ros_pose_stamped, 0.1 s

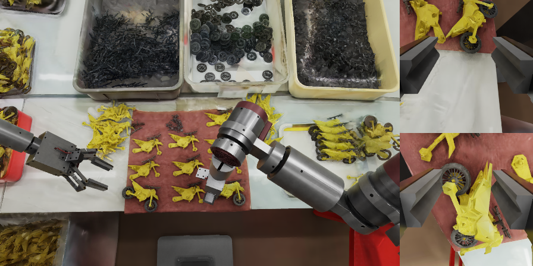R 357 -72 44, -7 3 -100, 93 -36 -8, 46. L 385 241 95, -27 -58 -77, -95 4 30, 51. Camera 282 -30 820, 31 -1 -95, -2 -100 0
right_pose: {position: {x: 0.3573, y: -0.0721, z: 0.0440}, orientation: {x: -0.824, y: -0.565, z: 0.022, w: 0.031}}
right_gripper: {position: 0.0464}
left_pose: {position: {x: 0.3849, y: 0.2411, z: 0.0953}, orientation: {x: 0.682, y: -0.646, z: 0.109, w: 0.323}}
left_gripper: {position: 0.0510}

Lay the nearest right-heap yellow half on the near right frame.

right_pose: {position: {x: 0.3560, y: -0.0704, z: 0.0442}, orientation: {x: -0.824, y: -0.566, z: 0.023, w: 0.029}}
right_gripper: {position: 0.0352}
left_pose: {position: {x: 0.3847, y: 0.2412, z: 0.0951}, orientation: {x: 0.683, y: -0.646, z: 0.109, w: 0.323}}
left_gripper: {position: 0.0521}
